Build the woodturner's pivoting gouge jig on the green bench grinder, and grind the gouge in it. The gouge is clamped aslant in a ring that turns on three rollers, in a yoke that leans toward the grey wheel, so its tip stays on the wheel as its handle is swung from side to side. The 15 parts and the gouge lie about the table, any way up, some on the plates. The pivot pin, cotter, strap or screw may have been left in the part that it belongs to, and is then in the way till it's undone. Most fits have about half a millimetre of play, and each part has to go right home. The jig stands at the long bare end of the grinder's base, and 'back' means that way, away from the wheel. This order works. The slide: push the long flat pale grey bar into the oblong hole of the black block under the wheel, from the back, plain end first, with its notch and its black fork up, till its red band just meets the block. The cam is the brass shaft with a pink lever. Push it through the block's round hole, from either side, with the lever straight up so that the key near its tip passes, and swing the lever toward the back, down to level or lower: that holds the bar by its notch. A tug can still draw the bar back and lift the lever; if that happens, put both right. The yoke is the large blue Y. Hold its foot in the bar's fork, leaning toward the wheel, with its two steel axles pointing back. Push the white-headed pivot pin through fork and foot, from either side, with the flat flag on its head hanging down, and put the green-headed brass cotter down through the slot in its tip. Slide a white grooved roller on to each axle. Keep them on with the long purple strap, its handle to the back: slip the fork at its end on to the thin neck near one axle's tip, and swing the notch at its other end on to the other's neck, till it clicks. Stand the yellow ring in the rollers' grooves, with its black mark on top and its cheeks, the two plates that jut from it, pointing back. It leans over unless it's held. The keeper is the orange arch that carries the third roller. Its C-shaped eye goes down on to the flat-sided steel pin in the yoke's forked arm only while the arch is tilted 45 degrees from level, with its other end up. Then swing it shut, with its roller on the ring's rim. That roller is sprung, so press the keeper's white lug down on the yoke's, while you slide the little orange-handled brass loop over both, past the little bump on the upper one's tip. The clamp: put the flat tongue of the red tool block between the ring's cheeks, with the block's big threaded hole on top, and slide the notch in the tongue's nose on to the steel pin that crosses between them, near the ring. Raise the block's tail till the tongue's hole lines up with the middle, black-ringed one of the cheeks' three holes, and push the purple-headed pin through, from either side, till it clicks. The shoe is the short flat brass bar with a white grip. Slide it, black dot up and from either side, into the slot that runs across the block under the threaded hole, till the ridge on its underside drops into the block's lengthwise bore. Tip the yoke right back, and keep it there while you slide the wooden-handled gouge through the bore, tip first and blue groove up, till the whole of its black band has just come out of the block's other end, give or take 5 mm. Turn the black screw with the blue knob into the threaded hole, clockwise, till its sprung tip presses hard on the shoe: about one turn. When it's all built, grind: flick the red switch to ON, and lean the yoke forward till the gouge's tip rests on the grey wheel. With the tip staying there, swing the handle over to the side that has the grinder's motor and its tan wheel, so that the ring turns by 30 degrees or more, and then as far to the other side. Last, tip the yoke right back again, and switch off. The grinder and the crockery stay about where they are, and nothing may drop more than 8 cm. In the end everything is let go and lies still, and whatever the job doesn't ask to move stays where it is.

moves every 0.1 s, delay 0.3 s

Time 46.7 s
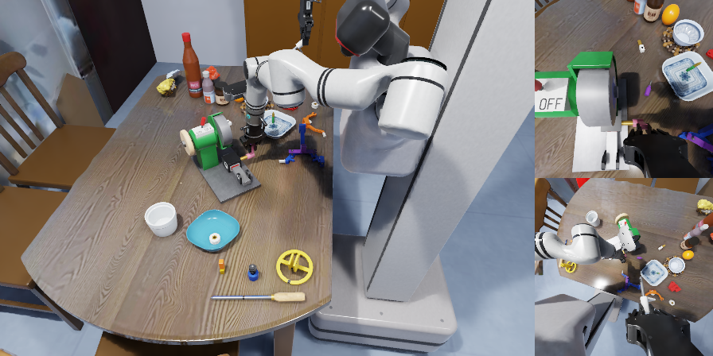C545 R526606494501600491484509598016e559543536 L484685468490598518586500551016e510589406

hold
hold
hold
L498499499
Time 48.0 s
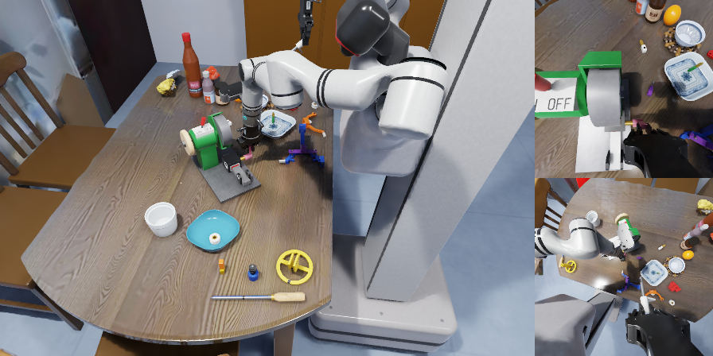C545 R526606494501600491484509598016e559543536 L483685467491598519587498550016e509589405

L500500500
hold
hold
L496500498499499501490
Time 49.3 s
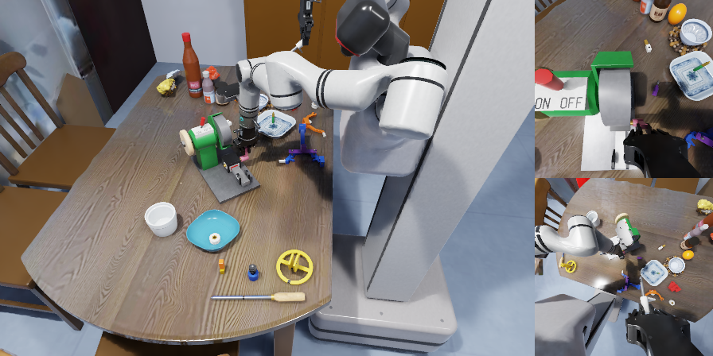C545 R526606494501600491484509598016e559543536 L479685465489598518586500550016e508589404

L495499498
L495499498
L495499498
L495499498
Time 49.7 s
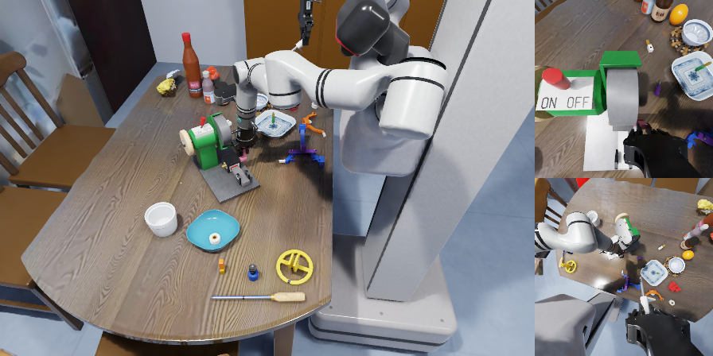C545 R526606494501600491484509598016e559543536 L478685464490598518586500551016e508588404

L495499498
L495499498
L495500498
L495499498
L495499498
L495500498
L495500497503500503490
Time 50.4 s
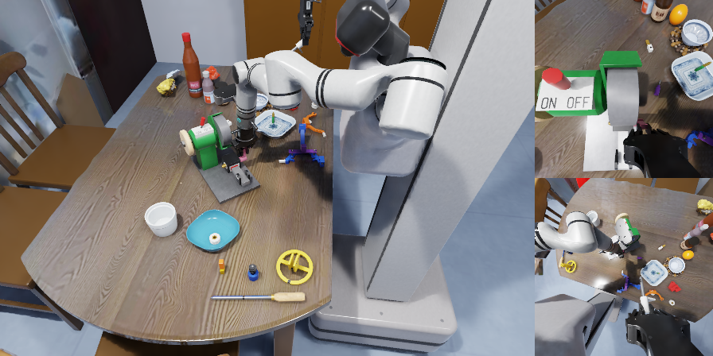C545 R526606494501600491484509598016e559543536 L478685464490598518586499551016e506588401

L495499495508500506490
L495500494512500508490
L495500494514500509490
L495500494511500508490
L495500495508501506490
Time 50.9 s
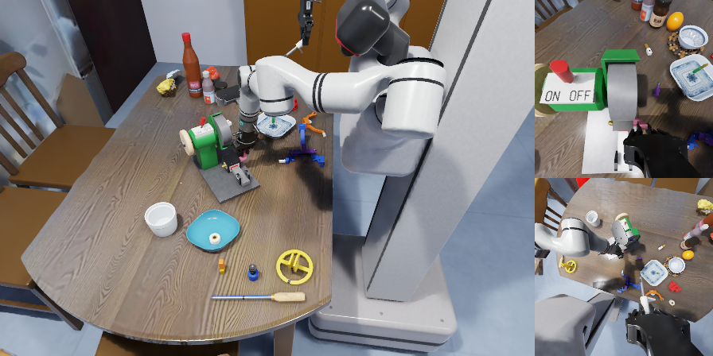C545 R526606494501600491484509598016e559543536 L479685463484595528586500551016e502588394

L495499496504500504490
L494499497
L494499498
L494499498
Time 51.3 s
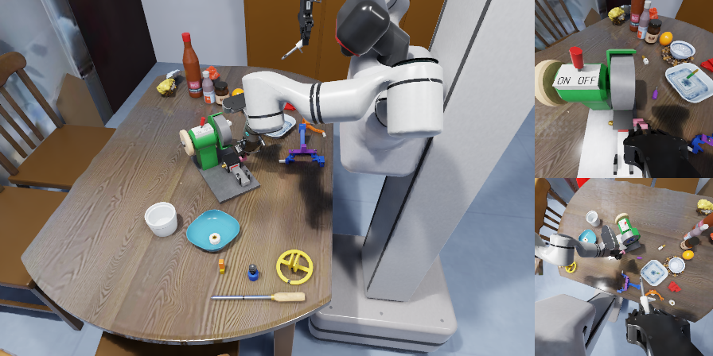C545 R526606494501600491484509598016e559543536 L479686463477589540586499551016e498588383

L494499498
L494499498
L495499498
L495499498
L495500496506500505490
L496502495513500509490
L497502494516501511490
L498503494517500511490e525556448
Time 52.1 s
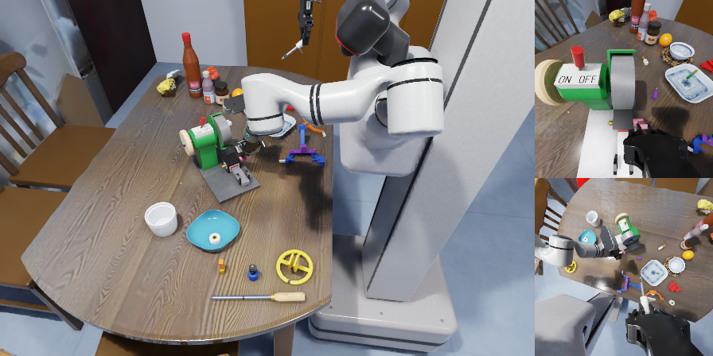C545 R526606494501600491484509598016e559543536 L479686462475587542586500551016e499592378

L498503495517500511490e540562449
L499504495517499510490
L499503496515498508490
L500504496514496504490
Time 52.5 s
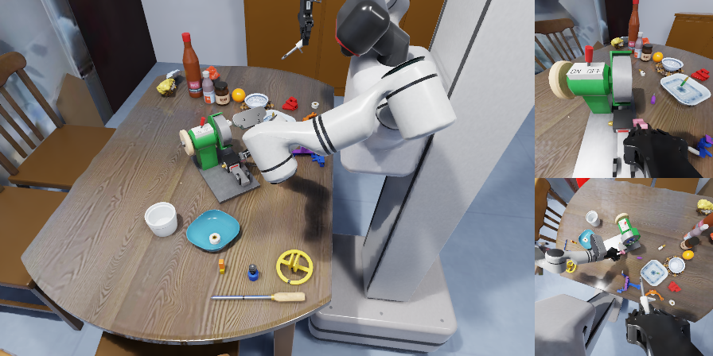C545 R526606494501600491484509598016e559543536 L480687461463567564588501548016e512612361

L500503497510497502490
L499502497507497501490
L499501498503498501490e515506501
L498501498
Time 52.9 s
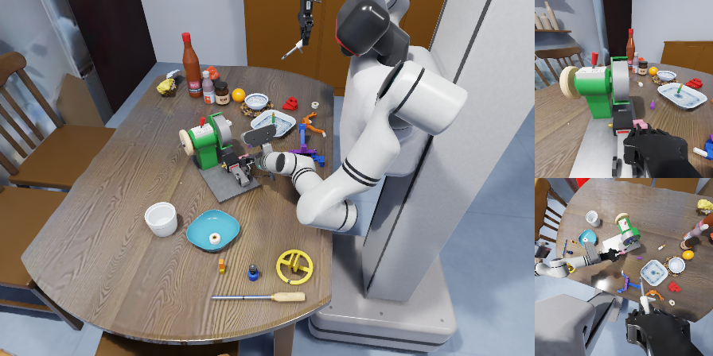C545 R526606494501600491484509598016e559543536 L480688460458553574587501549016e532628353

L498501498
L498500498
L498500498
L498501498
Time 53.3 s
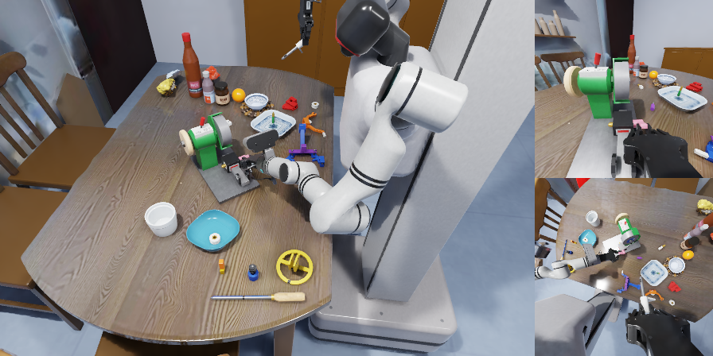C545 R526606494501600491484509598016e559543536 L480688460457551574587501550016e536630353

L498501498
L498500498
L498500498500499499514
L498501498500499499508
L498500499501499500506
L500499502
hold
L500498501
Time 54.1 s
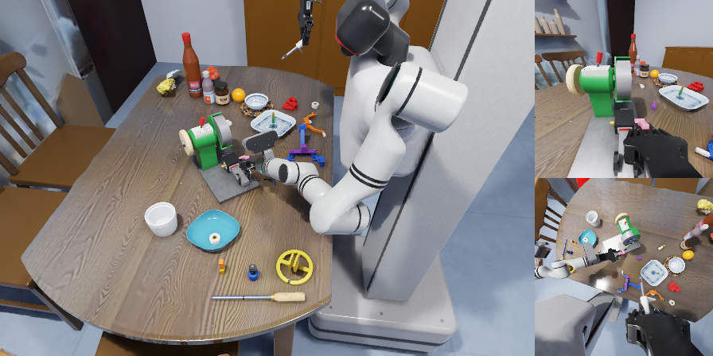C545 R526606494501600491484509598016e559543536 L480688459456551574586501550024e537630353

L500498501
L500498501
L500498501
L500498501
L500498501
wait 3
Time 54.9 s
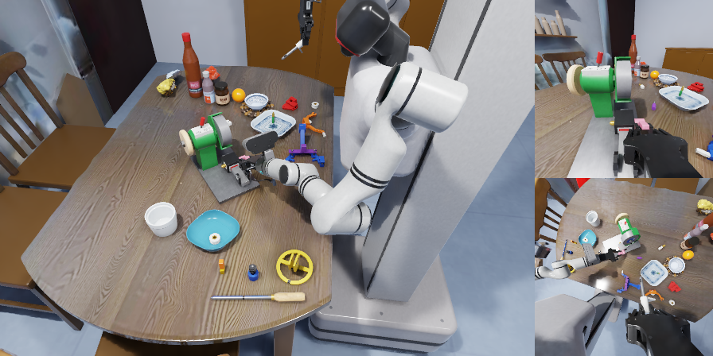C545 R526606494501600491484509598016e559543536 L480688460456551574586501551024e537630352

hold
L503497496
L506493491
L508494488
L507495487
L505497490
L504498493e512502497
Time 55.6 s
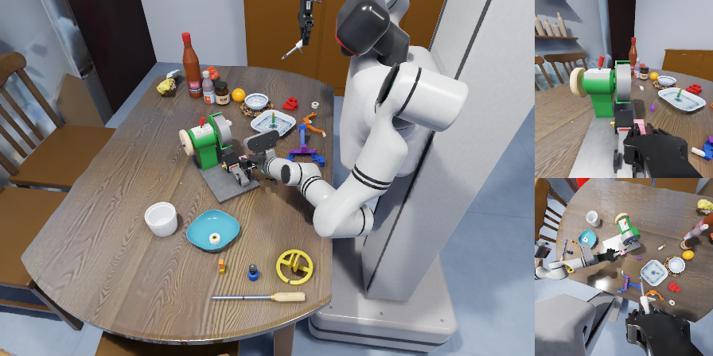C545 R526606494501600491484509598016e559543536 L481685457456550574586500551024e539630350

L503500497e511503501
L502500500
hold
hold
